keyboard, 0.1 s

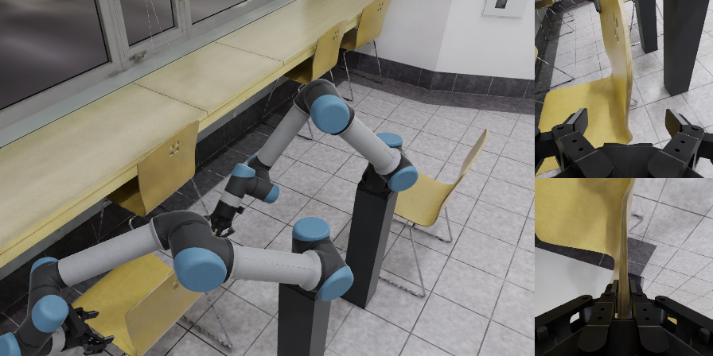R -205 1223 1174, -43 74 -51, 88 23 -41, 11. L -481 1185 796, 49 60 63, 65 24 -73, 85. Camera 1249, 0 62 78, 100 0 0

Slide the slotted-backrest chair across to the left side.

R> f1 x10 L> f5 w2
